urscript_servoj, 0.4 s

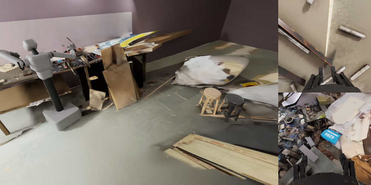R joints -46 61 65 -87 35 29 71, 359 -543 144, 72 40 -57, 48 -88 -1, 72. L joints -121 23 134 -84 97 -59 37, 460 143 51, 0 0 -100, 89 46 0, 18. Camera -2399 723 1097, 49 -66 -57, -80 -60 0
servoj([-0.7999, 1.0649, 1.1326, -1.5102, 0.6124, 0.5082, 1.2468]) # right
rq_move(0) # right
servoj([-2.1115, 0.4060, 2.3405, -1.4618, 1.7014, -1.0354, 0.6458]) # left
rq_move(191) # left

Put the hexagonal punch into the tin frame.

servoj([-2.0489, 0.2406, 2.4398, -1.1787, 2.0333, -0.6642, 1.0448]) # left
rq_move(188) # left
